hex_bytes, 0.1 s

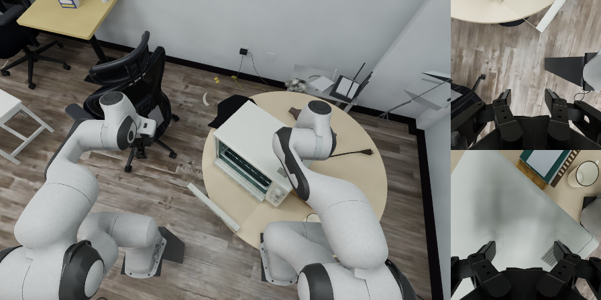R 288 886 428, -1 100 -3, -4 -3 -100, 85. L -319 894 462, 4 100 -2, -7 -2 -100, 51. Camera 1194, 2 89 46, 100 -2 0

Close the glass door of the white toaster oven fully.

80080080080080080000284E7CB93C7AF935884E1C
